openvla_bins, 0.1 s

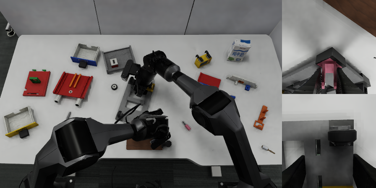R -5 -31 927, -24 36 90, 28 -86 42, 57. L -3 100 845, -25 2 97, -83 51 -23, 16. Camera 840, 0 -43 -90

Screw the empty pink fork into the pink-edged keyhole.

128 128 128 128 128 128 40 128 128 128 128 133 140 0
